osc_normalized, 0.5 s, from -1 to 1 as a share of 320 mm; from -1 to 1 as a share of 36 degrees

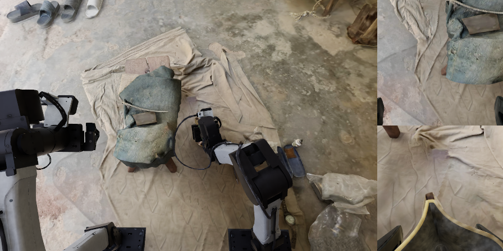R 451 -61 171, 74 17 -65, 22 -98 -1, 64. L 272 295 491, 47 0 -88, 1 -100 0, 98. Camera 56 -10 1031, 41 1 -91, 1 -100 0

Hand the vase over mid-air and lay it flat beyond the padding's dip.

[0.000, 0.001, -0.001, 0.004, -0.009, -0.011, 0.47, 0.000, 0.000, 0.000, 0.000, 0.000, 0.000, -1.00]
